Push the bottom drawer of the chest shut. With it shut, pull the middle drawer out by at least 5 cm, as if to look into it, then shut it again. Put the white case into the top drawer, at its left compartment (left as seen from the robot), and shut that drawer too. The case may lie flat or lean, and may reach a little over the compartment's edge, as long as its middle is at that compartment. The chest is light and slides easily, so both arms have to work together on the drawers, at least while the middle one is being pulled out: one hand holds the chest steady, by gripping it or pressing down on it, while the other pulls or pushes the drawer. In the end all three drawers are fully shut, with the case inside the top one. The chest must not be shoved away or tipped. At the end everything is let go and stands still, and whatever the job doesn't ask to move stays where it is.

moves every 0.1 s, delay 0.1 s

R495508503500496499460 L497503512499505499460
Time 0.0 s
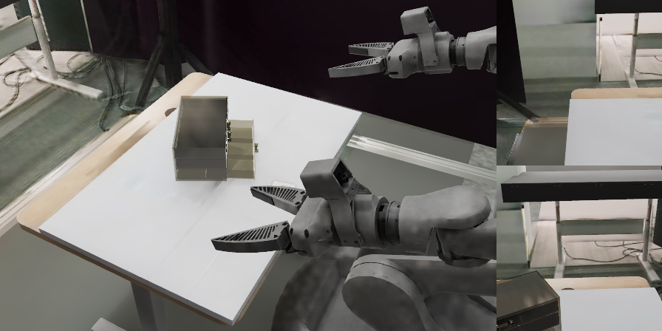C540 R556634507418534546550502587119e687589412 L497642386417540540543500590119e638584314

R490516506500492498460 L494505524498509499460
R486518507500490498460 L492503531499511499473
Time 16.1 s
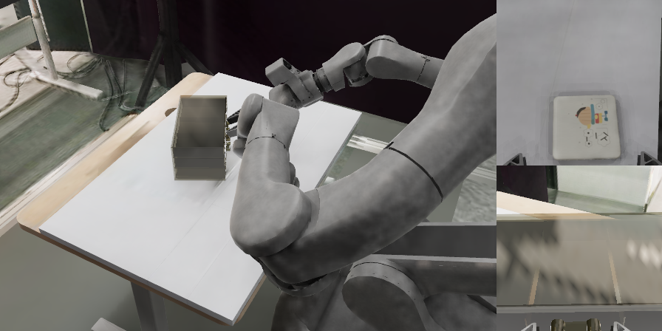C540 R491680506416554501502501600046e637635468 L518692456514585550596501473073e506590337

L503505504
L504505504
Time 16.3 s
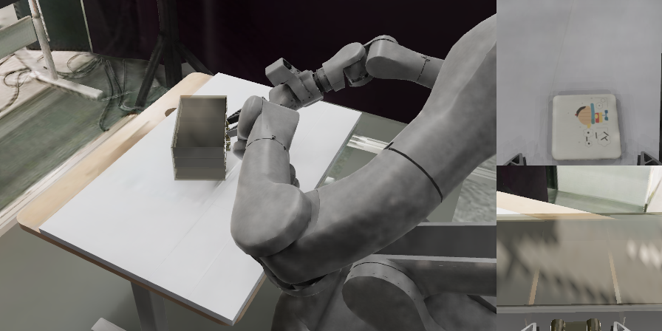C540 R491680506416554501502501600046e637635468 L518693456514585550596501473073e506590337

L503502503
L502499503
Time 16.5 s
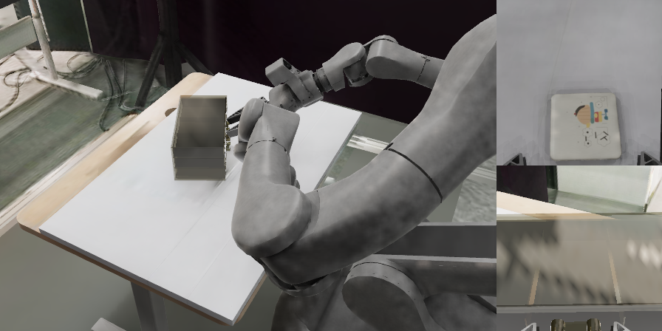C540 R491680506416554501502501600046e637635468 L519694456514585550596500473073e507590337

L502499503
L502499503
L502499503
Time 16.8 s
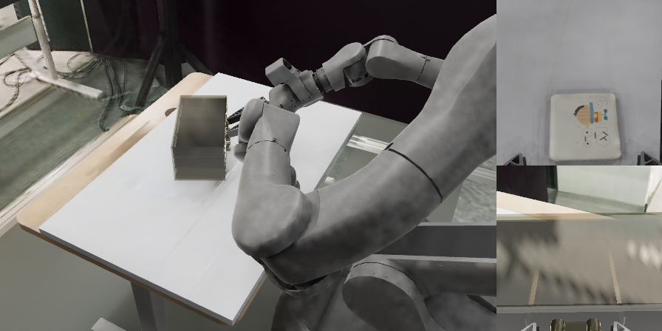C540 R491680506416554501502501600046e637635468 L519694456514585550596500473073e507591337

L501499502
hold
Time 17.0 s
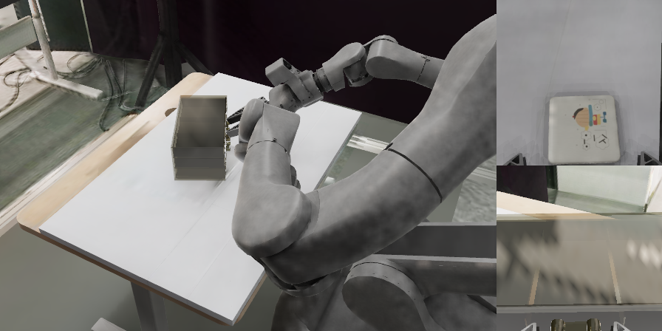C540 R491680506416554501502501600046e637635468 L519694457514585551596500473073e507591337

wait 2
L504503509500499500500
L508507517500498500500
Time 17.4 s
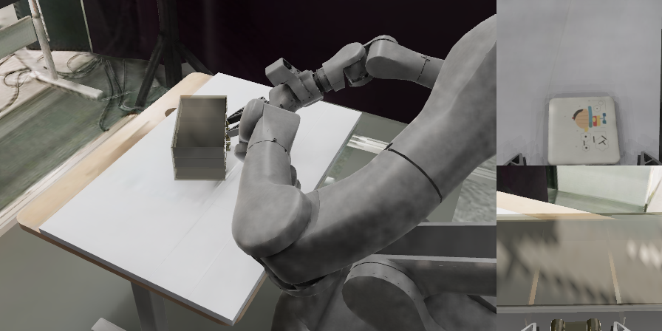C540 R491680506416554501502501600046e637635468 L519694458513585551596501473073e507592339

L509510514
L508510508
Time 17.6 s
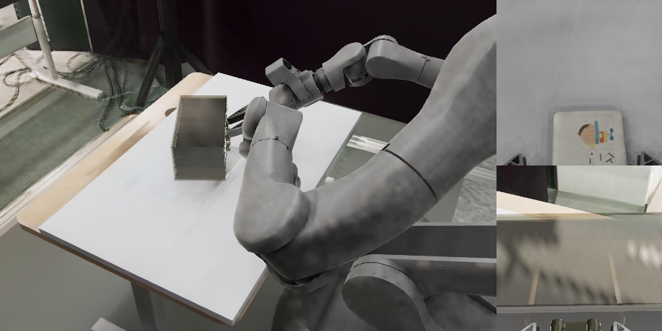C540 R491680506416554501502501600046e637635468 L521696462513585551597501474073e507594342

L504508503
L501506501
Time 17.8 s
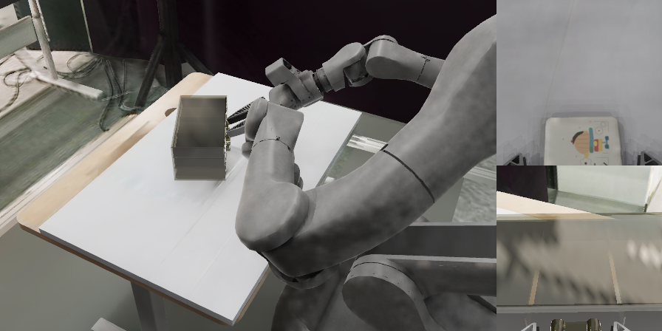C540 R491680506416554501502501600046e637635468 L521697462513585551597501474073e507595343

L500504500500500500476
L500502499499500500476
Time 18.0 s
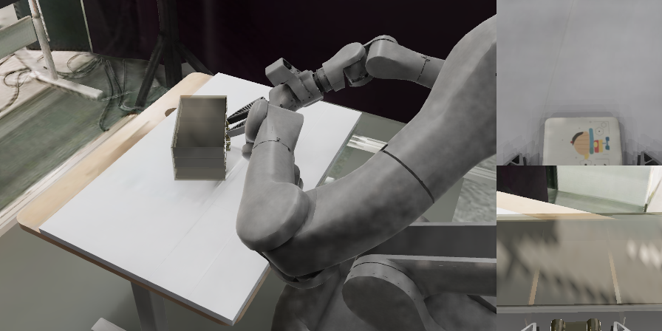C540 R491680506416554501502501600046e637635468 L521698463513585551597501475058e507595343

L502501499499500500490
L501501498
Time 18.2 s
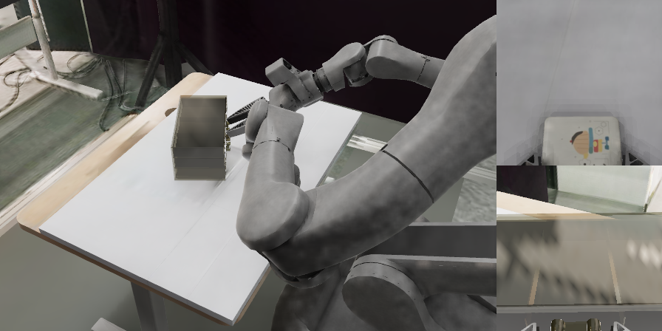C540 R491680506416554501502501600046e637635468 L521698463513585551597501474053e507595343

L501501498
L501501498
